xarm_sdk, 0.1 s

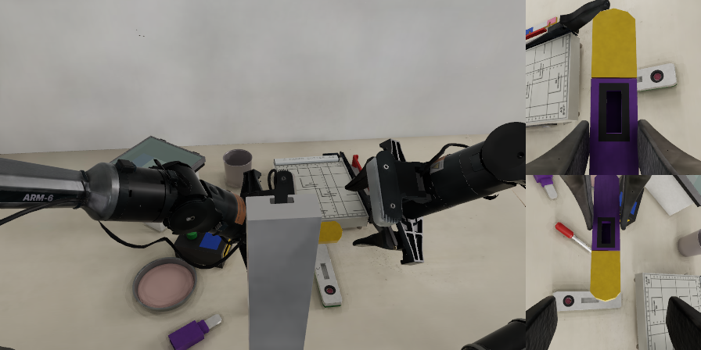R 178 -152 204, 43 53 -73, 87 -3 49, 75. L 208 -47 140, 38 -58 -72, -88 1 -47, 31. Camera -227 20 603, 78 -7 -62, -9 -100 0
right.set_servo_cartesian([177.6, -152.3, 203.8, 146.1, -28.3, 105.9])
right.set_gripper_position(639)
left.set_servo_cartesian([207.7, -47.0, 139.9, -146.8, -30.5, -109.0])
left.set_gripper_position(261)

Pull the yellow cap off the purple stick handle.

right.set_servo_cartesian([177.6, -152.3, 203.7, 146.1, -28.3, 105.9])
right.set_gripper_position(640)
left.set_servo_cartesian([206.9, -50.7, 149.5, -145.5, -32.2, -109.7])
left.set_gripper_position(0)
